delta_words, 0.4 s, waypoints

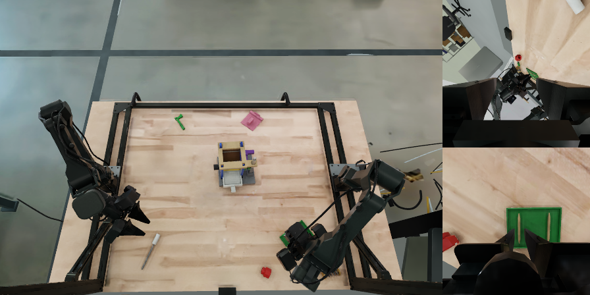R 270 995 82, -14 97 22, 84 0 55, 16. L -237 863 119, 79 44 -42, 2 67 74, 51. Camera 1027, 1 91 42, 100 -1 0

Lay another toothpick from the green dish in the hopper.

R left 2 down 15 away 3 tipaway 0 open 1 L right 0 open 1
